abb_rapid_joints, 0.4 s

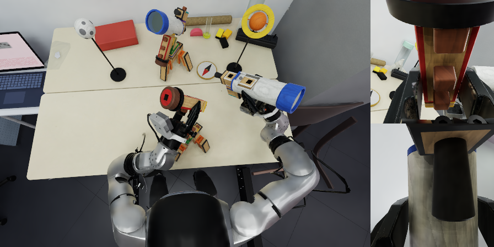R joints -77 -74 108 16 -26 62 -75, 354 -197 292, 56 64 52, -73 68 -5, 60. L joints -55 32 -38 -41 -79 2 51, 303 -28 307, 82 -52 25, -56 -63 54, 31. Camera 138 0 703, 27 -1 -96, -5 -100 0
T_ROB_R: MoveAbsJ [-77.3,-74.1,108.0,16.4,-26.4,62.0,-75.2], vmax, fine, tool0;
T_ROB_R: g_MoveTo 59.8;
T_ROB_L: MoveAbsJ [-54.5,31.7,-38.5,-41.2,-79.1,1.6,50.8], vmax, fine, tool0;
T_ROB_L: g_MoveTo 31.5;

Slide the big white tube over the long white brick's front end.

T_ROB_R: MoveAbsJ [-75.4,-68.4,108.0,18.6,-30.9,68.0,-81.7], vmax, fine, tool0;
T_ROB_R: g_MoveTo 47.1;
T_ROB_L: MoveAbsJ [-57.3,31.1,-38.1,-41.1,-81.7,3.0,55.0], vmax, fine, tool0;
T_ROB_L: g_MoveTo 19.1;
